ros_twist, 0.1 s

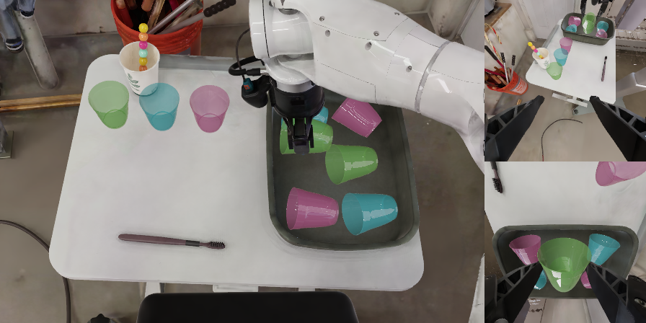R 479 -112 115, 0 -17 -98, 100 -1 0, 63. L 485 371 225, 15 -54 -83, -96 -27 0, 84. Camera -3 8 858, 50 -2 -87, 0 -100 3

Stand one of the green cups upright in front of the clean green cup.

right_twist: {linear: {x: 0.001, y: 0.095, z: 0.043}, angular: {x: 0.41, y: -0.05, z: 0.39}}
right_gripper: {position: 0.022}
left_twist: {linear: {x: 0.000, y: 0.000, z: 0.000}, angular: {x: 0.00, y: 0.00, z: 0.00}}
left_gripper: {position: 0.084}
